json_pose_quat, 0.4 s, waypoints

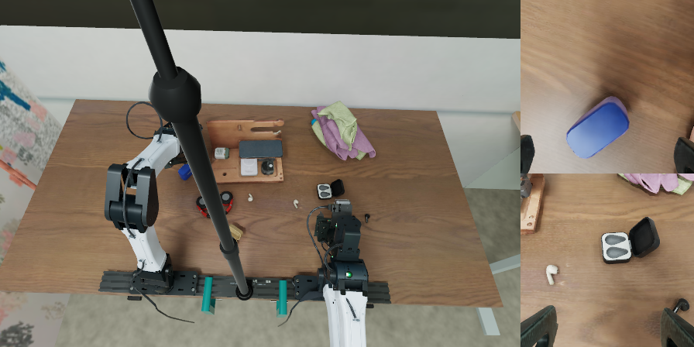R 194 -255 147, 83 -3 -56, -3 -100 2, 63. L 408 239 100, 32 16 -93, 31 -95 -6, 86. Camera -152 -36 1001, 49 0 -87, 3 -100 1
{"right": {"position": [0.194, -0.255, 0.147], "rotation": [0.013, 0.882, -0.008, 0.471], "gripper": 0.063}, "left": {"position": [0.408, 0.239, 0.100], "rotation": [0.056, -0.972, -0.147, -0.173], "gripper": 0.086}}

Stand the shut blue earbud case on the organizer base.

{"right": {"rotation": [0.013, 0.882, -0.007, 0.471]}, "left": {"position": [0.396, 0.228, 0.092], "rotation": [0.105, -0.860, -0.449, -0.219], "gripper": 0.087}}
